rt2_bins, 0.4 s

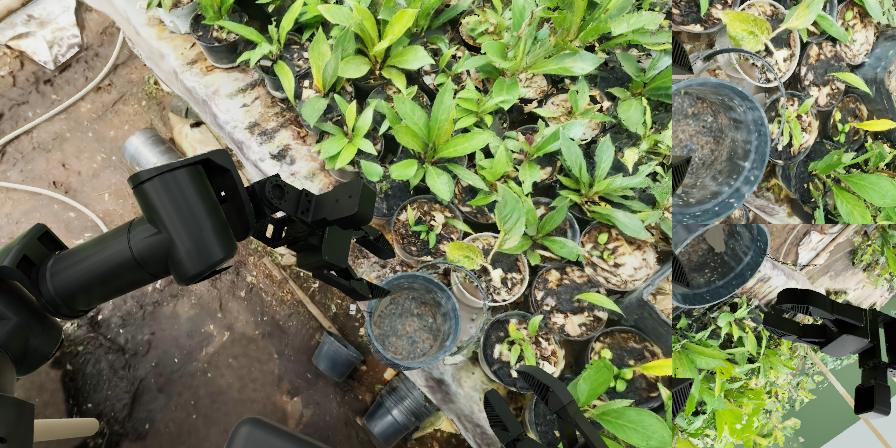R 292 -172 319, 59 79 -17, 57 -26 78, 58. L 378 25 278, 9 -74 -67, -97 -21 11, 53. Camera 178 18 965, 33 14 -93, 38 -92 0

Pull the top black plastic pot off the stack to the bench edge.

0 128 128 128 128 128 128 101 151 106 98 127 127 127 137
